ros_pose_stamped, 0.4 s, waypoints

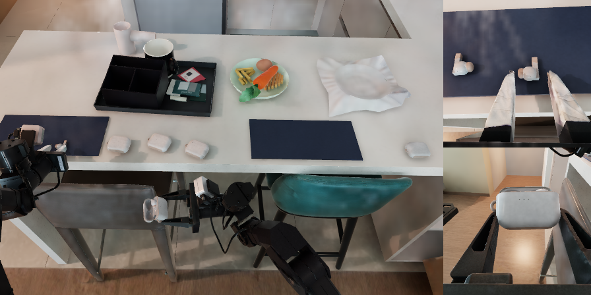R 369 159 18, -22 97 10, 98 22 0, 59. L 527 477 27, 91 5 -41, 5 -100 -1, 33. Camera 5 15 751, 61 2 -79, 6 -100 2
right_pose: {position: {x: 0.3688, y: 0.1585, z: 0.0182}, orientation: {x: -0.420, y: -0.524, z: -0.461, w: 0.580}}
right_gripper: {position: 0.0594}
left_pose: {position: {x: 0.5271, y: 0.4769, z: 0.0269}, orientation: {x: -0.840, y: -0.021, z: -0.542, w: 0.017}}
left_gripper: {position: 0.0332}

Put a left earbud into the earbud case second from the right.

right_pose: {position: {x: 0.3692, y: 0.1582, z: 0.0223}, orientation: {x: -0.417, y: -0.524, z: -0.465, w: 0.578}}
right_gripper: {position: 0.0189}
left_pose: {position: {x: 0.5368, y: 0.4769, z: 0.0109}, orientation: {x: -0.842, y: -0.021, z: -0.539, w: 0.017}}
left_gripper: {position: 0.0299}
